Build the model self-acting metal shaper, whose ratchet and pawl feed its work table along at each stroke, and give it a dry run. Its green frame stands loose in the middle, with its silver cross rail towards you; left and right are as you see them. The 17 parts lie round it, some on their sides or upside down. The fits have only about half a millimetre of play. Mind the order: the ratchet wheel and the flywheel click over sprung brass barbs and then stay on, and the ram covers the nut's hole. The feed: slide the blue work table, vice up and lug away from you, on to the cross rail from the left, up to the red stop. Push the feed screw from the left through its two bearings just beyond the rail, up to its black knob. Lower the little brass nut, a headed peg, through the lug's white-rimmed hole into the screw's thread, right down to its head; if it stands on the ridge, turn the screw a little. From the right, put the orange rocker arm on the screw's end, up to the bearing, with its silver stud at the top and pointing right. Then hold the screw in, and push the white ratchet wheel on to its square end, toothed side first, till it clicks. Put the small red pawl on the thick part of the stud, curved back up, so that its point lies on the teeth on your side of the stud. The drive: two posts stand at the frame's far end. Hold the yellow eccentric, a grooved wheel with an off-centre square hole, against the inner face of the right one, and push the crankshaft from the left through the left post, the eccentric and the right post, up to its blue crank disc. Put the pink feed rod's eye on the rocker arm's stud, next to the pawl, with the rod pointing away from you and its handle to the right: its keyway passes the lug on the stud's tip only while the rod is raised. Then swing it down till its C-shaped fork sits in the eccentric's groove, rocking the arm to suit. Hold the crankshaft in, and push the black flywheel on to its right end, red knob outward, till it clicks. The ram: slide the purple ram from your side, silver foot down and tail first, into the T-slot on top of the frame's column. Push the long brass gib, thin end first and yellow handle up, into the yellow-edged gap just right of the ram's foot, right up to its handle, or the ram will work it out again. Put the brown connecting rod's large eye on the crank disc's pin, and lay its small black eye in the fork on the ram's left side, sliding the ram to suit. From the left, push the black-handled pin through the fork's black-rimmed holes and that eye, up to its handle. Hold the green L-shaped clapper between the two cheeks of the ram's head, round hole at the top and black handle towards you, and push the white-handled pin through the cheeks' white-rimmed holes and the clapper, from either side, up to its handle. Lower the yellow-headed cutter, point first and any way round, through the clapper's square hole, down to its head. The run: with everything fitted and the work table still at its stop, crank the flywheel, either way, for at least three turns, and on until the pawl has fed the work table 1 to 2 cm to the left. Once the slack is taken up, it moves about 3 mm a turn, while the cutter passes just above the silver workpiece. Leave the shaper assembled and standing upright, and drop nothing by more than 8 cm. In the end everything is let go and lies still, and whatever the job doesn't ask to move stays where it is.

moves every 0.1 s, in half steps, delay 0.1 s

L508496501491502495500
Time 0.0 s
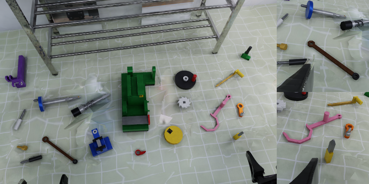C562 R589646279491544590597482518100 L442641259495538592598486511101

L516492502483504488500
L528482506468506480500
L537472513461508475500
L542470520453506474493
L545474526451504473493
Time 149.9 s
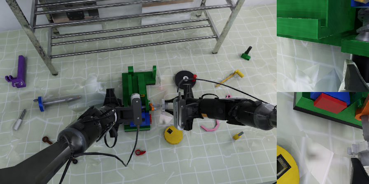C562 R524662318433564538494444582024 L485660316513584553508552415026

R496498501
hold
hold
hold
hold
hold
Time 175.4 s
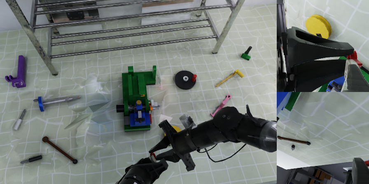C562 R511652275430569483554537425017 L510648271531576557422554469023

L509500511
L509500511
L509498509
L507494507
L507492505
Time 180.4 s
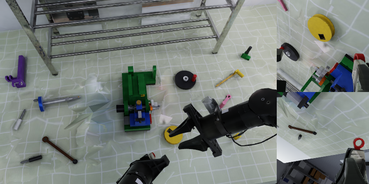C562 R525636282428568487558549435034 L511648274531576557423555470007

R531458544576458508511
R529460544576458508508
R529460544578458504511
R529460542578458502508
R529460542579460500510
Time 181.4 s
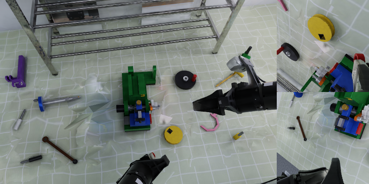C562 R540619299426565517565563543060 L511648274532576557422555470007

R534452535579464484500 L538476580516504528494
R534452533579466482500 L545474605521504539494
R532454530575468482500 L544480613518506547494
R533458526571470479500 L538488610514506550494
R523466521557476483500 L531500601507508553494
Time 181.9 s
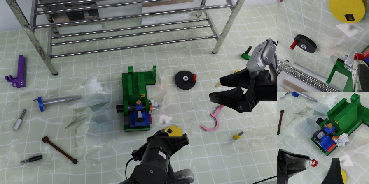C562 R548611306428561533555521581060 L521644291520573565411541482007

R516470516544482488500 L528510594503510553494
R507482509525490493500 L513524582495512552494
R501488506514494498500 L503534573491512551494
R499492504506498501500 L478532544491508535494
R499494504 L461526517493504521494
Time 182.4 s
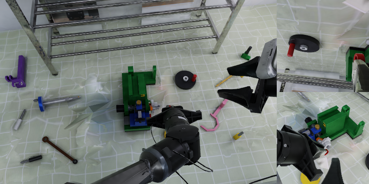C562 R551607308429559539546497589060 L525647309500576565401508490007

R497494504 L469514504497500508494
R497494504 L482508500
R497496504 L494500499
R498498502
R500500502
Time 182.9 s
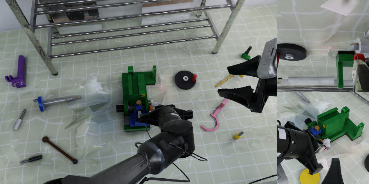C562 R551607308428558539546497589060 L520650311495577563400501490007

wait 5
L498502500
L496506499
L496506497
L496504499
L494502499
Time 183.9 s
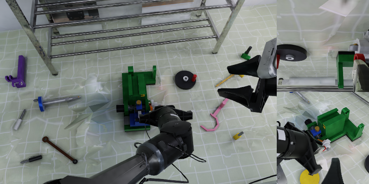C562 R550606308428558539546497589060 L520651310495577564400500491007

L494500501
L492500501
L492500501
L492500501
L492500501
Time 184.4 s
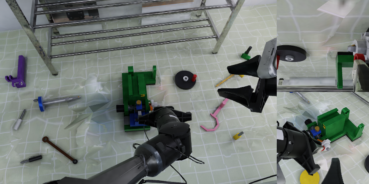C562 R550606308428558539546497589060 L519651310495577564400501492007

L492500501
L492500503
L490500503
L490502501
L492502501
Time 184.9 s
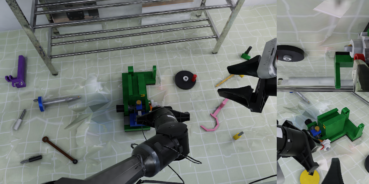C562 R550607308428558539546497589060 L518651310495577564400501492007

L496500501
hold
hold
hold
hold
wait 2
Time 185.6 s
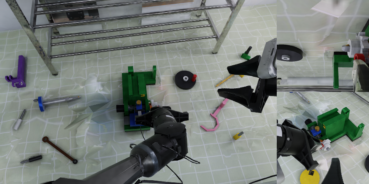C562 R551607308428558539546497589060 L517651310495577564400501492007

hold
L498498500
L498498502
L496498501
L496498501
L496498501
hold
L496500497
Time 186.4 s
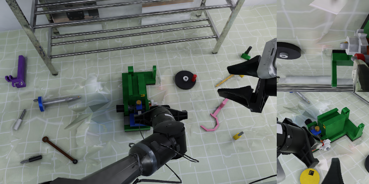C562 R551607308428558539546497589060 L516650311495577564400502490007

L496502497
L496502497
L496502497
L496502497
L496502497
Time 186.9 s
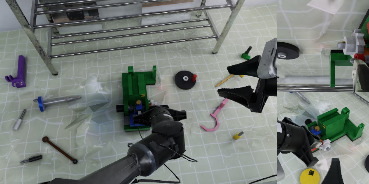C562 R551607308428558539546497589060 L515650310495577564400502490007

L496502497
hold
hold
hold
hold
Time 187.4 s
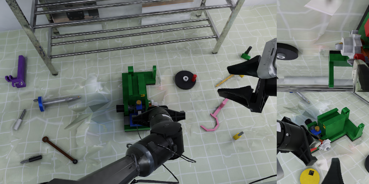C562 R551607308428558539546497589060 L515650310495577564400502490007

L500500500498502502509
L500502500
L498502500
L498502498
L496500497
L496502497
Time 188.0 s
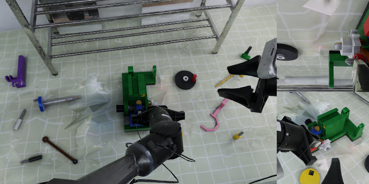C562 R551607308428558539546497589060 L514650310495577564400501491008

L496502497
L496504497
L496504497
L498504498
hold
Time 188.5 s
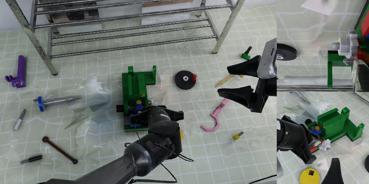C562 R551607308428558539546497589060 L514650310495577564400501491008

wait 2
L499498504
L499496508
L499494510
L498492514
L500490516
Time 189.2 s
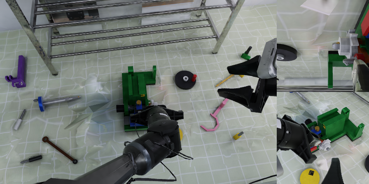C562 R551607308428558539546497589060 L514650311496578563400501492008

L500492518
L502494518
L504498517
L504498519
L502500518
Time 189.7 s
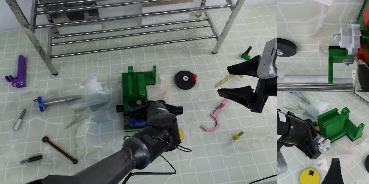C562 R551607308428558539546497589060 L513649314496577563400502492008

L502502516
L502502516
L502502516
L502504516
L502506516
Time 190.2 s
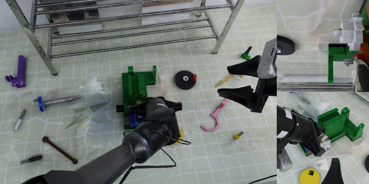C562 R551607308428558539546497589060 L513649316496577563400501491008

L502506516
L502506516
L502504512
L503504508
L503502506
